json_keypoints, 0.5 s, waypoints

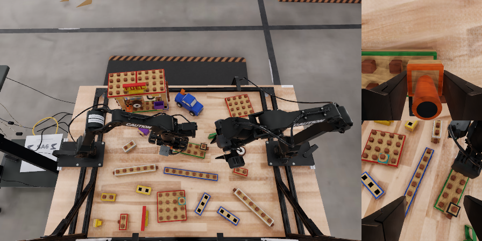R -52 -117 251, -10 58 -80, 97 25 6, 56. L 34 73 51, -1 0 -100, 23 97 0, 31. Camera -296 6 1050, 42 1 -91, 0 -100 -1
{"right": {"points": [-39.8, -187.4, 347.3, -88.7, -126.8, 248.4, -15.1, -107.5, 253.2]}, "left": {"points": [34.8, 73.0, 171.2, 40.0, 98.0, 51.2, 28.1, 48.4, 51.2]}}

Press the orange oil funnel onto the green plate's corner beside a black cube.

{"right": {"points": [-39.9, -187.5, 347.4, -88.8, -126.9, 248.4, -15.3, -107.6, 253.2]}, "left": {"points": [34.2, 72.8, 159.8, 38.2, 91.3, 39.8, 29.5, 55.4, 39.7]}}
